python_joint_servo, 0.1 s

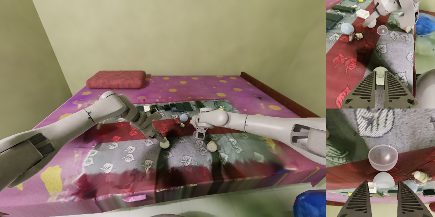R joints 14 -42 -89 -86 -73 8 55, 741 -212 36, 72 -14 -68, 19 98 0, 82. L joints 1 40 54 -96 -24 56 -45, 585 25 54, 22 -52 -82, -92 -39 0, 24. Base. Camera 44 24 615, 84 0 -54, 0 -100 0
right.servo_j([0.251, -0.728, -1.547, -1.493, -1.279, 0.139, 0.952])
right.gripper.move(0.082)
left.servo_j([0.012, 0.698, 0.948, -1.674, -0.427, 0.984, -0.784])
left.gripper.move(0.024)
base.move(0.000, 0.000, 0.000)

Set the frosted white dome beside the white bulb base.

right.servo_j([0.250, -0.726, -1.547, -1.490, -1.279, 0.138, 0.951])
right.gripper.move(0.078)
left.gripper.move(0.020)
